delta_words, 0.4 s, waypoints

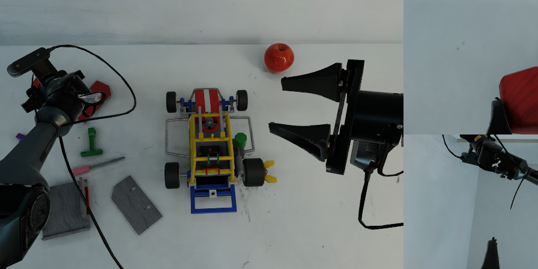R 106 334 250, -89 29 36, -33 15 -93, 60. L -368 606 507, -59 60 54, 70 3 72, 45. Camera 684, 0 85 53, 100 0 0

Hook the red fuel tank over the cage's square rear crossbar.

R right 0 tipaway 0 close 1 L right 87 up 113 near 3 tipnear 1 cw 28 tipleft 12 close 45
